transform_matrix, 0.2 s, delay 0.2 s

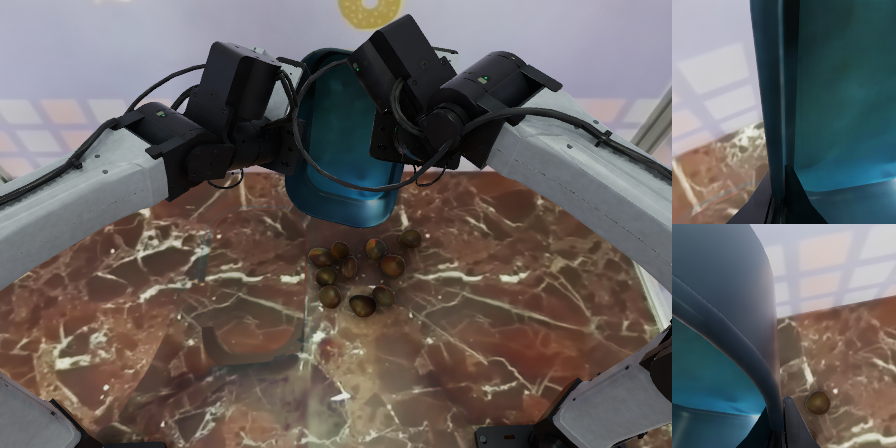R 345 -125 260, 67 -7 -74, -18 -98 -7, 3. L 384 30 227, 67 -37 -64, -45 -89 5, 3. Camera -81 -6 709, 55 -3 -83, -4 -100 1
right matrix: 0.722 -0.182 0.668 0.345 -0.179 -0.981 -0.074 -0.125 0.669 -0.066 -0.741 0.260; gripper: 0.003
left matrix: 0.589 -0.446 0.674 0.384 -0.248 -0.894 -0.374 0.030 0.769 0.053 -0.637 0.227; gripper: 0.003

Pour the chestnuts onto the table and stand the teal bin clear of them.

right matrix: 0.740 -0.199 0.642 0.354 -0.182 -0.979 -0.094 -0.127 0.647 -0.048 -0.761 0.248; gripper: 0.000
left matrix: 0.598 -0.468 0.651 0.392 -0.265 -0.882 -0.390 0.023 0.757 0.061 -0.651 0.215; gripper: 0.000
